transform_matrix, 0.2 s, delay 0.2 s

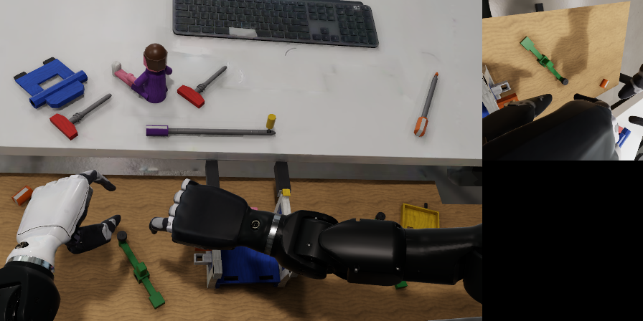R 358 195 24, 12 52 -85, 6 85 53, 27, tips -22 91 167, -23 139 175, -27 102 120, -46 104 116, -64 103 111. L 380 268 68, 46 -60 -66, 89 29 36, 33, tips -6 89 165, -5 142 176, 7 99 121, 26 105 118, 44 109 116. Camera 8 192 713, 57 -13 -81, -2 -99 14
right matrix: -0.991 0.063 0.118 0.358 0.116 0.847 0.520 0.195 -0.067 0.528 -0.846 0.024; gripper: 0.027; thumb: -0.022 0.091 0.167; index: -0.023 0.139 0.175; middle: -0.027 0.102 0.120; ring: -0.046 0.104 0.116; little: -0.064 0.103 0.111
left matrix: 0.019 0.887 0.462 0.380 0.748 0.294 -0.595 0.268 -0.663 0.357 -0.657 0.068; gripper: 0.033; thumb: -0.006 0.089 0.165; index: -0.005 0.142 0.176; middle: 0.007 0.099 0.121; ring: 0.026 0.105 0.118; little: 0.044 0.109 0.116

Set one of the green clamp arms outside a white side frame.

right matrix: -0.984 0.147 0.096 0.363 0.175 0.816 0.550 0.184 0.003 0.559 -0.829 0.027; gripper: 0.034
left matrix: -0.195 0.883 0.428 0.355 0.679 0.436 -0.591 0.259 -0.708 0.175 -0.684 0.022; gripper: 0.039; middle: 0.007 0.099 0.122
